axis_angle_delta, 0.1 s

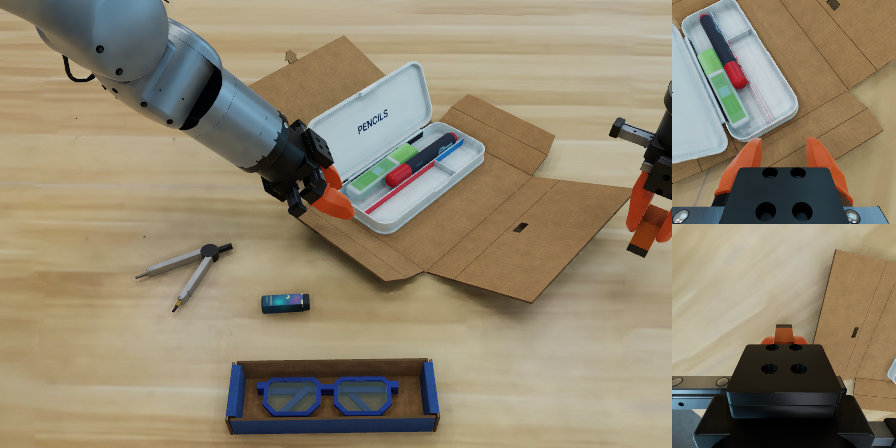R 319 -241 129, 0 0 -100, 57 82 0, 17. L 414 38 65, 24 -57 -79, -95 -31 -7, 37. Camera -62 19 521, 69 4 -72, 4 -100 -1

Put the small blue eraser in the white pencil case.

right rotation: -0.28 0.94 0.20 0.1; gripper: 0.0
left position: -5.3 3.3 1.0; rotation: -0.41 0.26 -0.88 7.4; gripper: 3.8
